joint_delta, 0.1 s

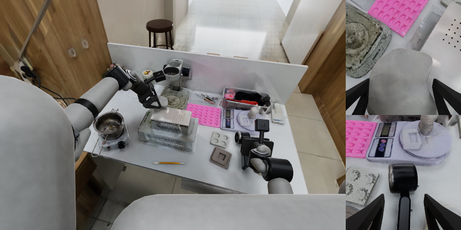R joints 36 8 7 -136 1 44 0, 468 -252 98, 81 -12 -58, -15 -99 0, 48. L joints -34 27 -26 -76 -7 26 -66, 628 133 175, 17 -55 -82, -95 -31 1, 75. Torso joints 720. Base. Camera 62 58 679, 69 1 -72, 0 -100 -1

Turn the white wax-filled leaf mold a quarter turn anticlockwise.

R500500500500500500500499 L519517498428533588562495 B500500500
